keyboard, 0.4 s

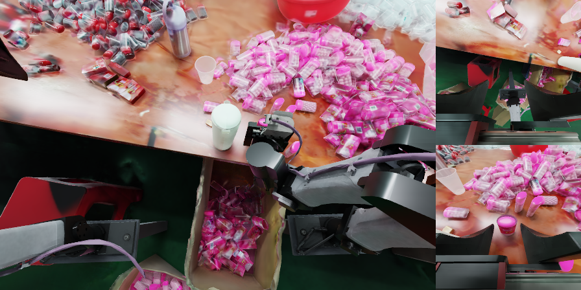R 144 514 245, 14 20 97, 99 -1 -14, 65. L -361 248 215, 1 88 48, 100 -1 0, 87. Camera 558, 1 94 34, 100 -1 0

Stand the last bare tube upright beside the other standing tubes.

R> a3 r26 s1 k8 q12 l3
